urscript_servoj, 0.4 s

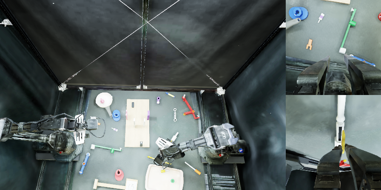R joints 10 12 29 -21 72 -32, 26 -193 49, 41 -29 -87, 59 81 0, 5. L joints 4 -45 38 3 77 -7, 31 282 233, 6 -33 -94, -98 -19 0, 25. Camera -218 11 1249, 43 -1 -90, 2 -100 2
servoj([0.1800, 0.2152, 0.4996, -0.3637, 1.2545, -0.5595]) # right
rq_move(236) # right
servoj([0.0738, -0.7880, 0.6698, 0.0507, 1.3455, -0.1257]) # left
rq_move(149) # left

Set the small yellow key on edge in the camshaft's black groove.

servoj([0.1832, 0.2215, 0.5153, -0.3624, 1.2454, -0.5423]) # right
rq_move(255) # right
rq_move(144) # left
